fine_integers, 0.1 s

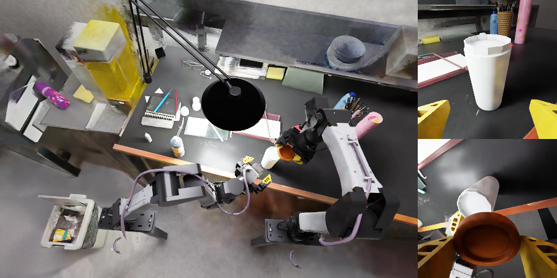R 248 -258 175, 4 25 -97, -53 -81 -24, 62. L 222 -180 62, 69 -71 -12, -72 -70 0, 83. Camera -99 -1 908, 46 3 -89, 7 -100 0
24818,-25834,17491,-27696,8045,455,6219,22179,-17980,6226,18726,-7920,16593,8301

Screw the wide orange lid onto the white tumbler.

25081,-25969,18000,-27751,7972,125,5104,22418,-18001,5901,18832,-7878,16588,8394
